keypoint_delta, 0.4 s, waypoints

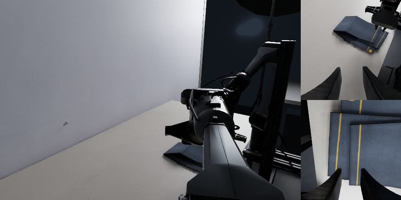R 284 455 782, 2 100 1, -82 1 57, 26. L 123 280 544, 8 64 76, 99 0 -11, 30. Camera 513, 0 30 95, 100 0 0

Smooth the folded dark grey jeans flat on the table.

R498528502496501503504500498 L500500500504500500495500500
